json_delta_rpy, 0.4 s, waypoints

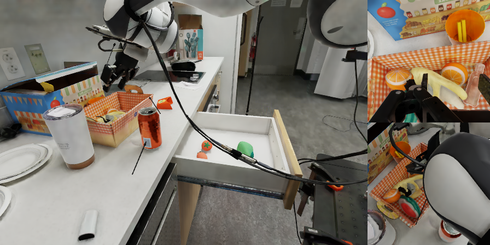R 871 89 345, 56 21 -80, 13 -98 -16, 68. Camera 301 501 547, 49 -73 -47, -84 -54 -3

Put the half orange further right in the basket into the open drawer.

{"arm": {"position": {"x": 42.2, "y": -0.3, "z": -32.7}, "rotation": {"roll": 0.3, "pitch": -0.3, "yaw": -0.4}}}
